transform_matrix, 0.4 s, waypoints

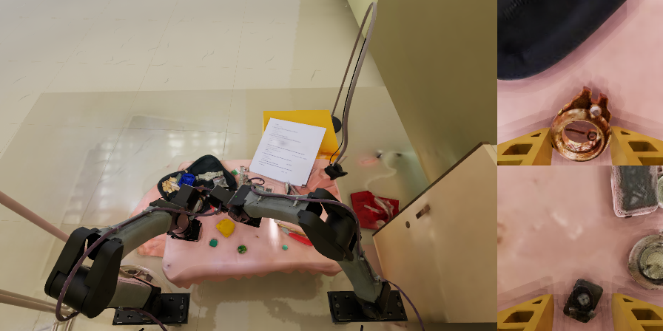R 287 21 18, 39 -15 -91, -34 -94 1, 35. L 222 224 14, 17 -2 -99, -15 -99 -1, 34. Camera -114 20 894, 57 1 -82, -1 -100 -1
right matrix: 0.856 -0.342 0.389 0.287 -0.306 -0.940 -0.153 0.021 0.418 0.013 -0.909 0.018; gripper: 0.035
left matrix: 0.974 -0.151 0.169 0.222 -0.150 -0.988 -0.018 0.224 0.170 -0.008 -0.985 0.014; gripper: 0.034

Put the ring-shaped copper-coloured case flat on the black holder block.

right matrix: 0.852 -0.346 0.393 0.266 -0.311 -0.938 -0.153 0.019 0.421 0.008 -0.907 0.083
left matrix: 0.977 -0.142 0.161 0.220 -0.142 -0.990 -0.014 0.224 0.161 -0.010 -0.987 0.027; gripper: 0.028
